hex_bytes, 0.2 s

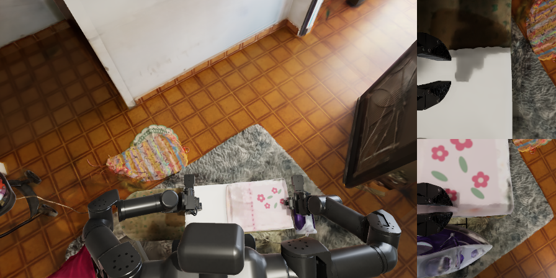R 386 1360 226, -1 98 19, 100 1 3, 10. L -103 1332 190, 1 100 0, 100 -1 6, 36. Camera 1410, -2 92 40, 100 2 0

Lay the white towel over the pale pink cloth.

800800800800800800FFF7FD6D18358047FF7F6A78
